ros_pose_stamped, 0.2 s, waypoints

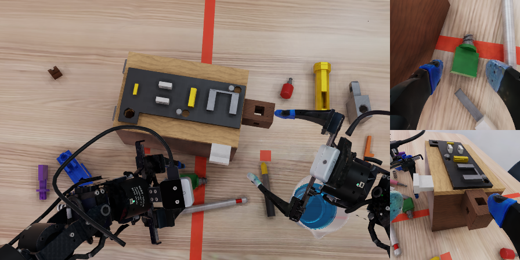R 279 -93 146, 39 91 -14, 92 -37 15, 95. L 232 27 22, 33 -64 -69, -94 -22 -25, 49. Camera 128 1 819, 24 1 -97, 6 -100 0
right_pose: {position: {x: 0.2789, y: -0.0929, z: 0.1464}, orientation: {x: -0.598, y: -0.463, z: -0.573, w: 0.315}}
right_gripper: {position: 0.0946}
left_pose: {position: {x: 0.2319, y: 0.0266, z: 0.0215}, orientation: {x: 0.689, y: -0.610, z: 0.365, w: 0.143}}
left_gripper: {position: 0.0487}

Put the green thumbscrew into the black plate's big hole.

left_pose: {position: {x: 0.2353, y: 0.0217, z: 0.0205}, orientation: {x: 0.687, y: -0.609, z: 0.369, w: 0.142}}
left_gripper: {position: 0.0481}
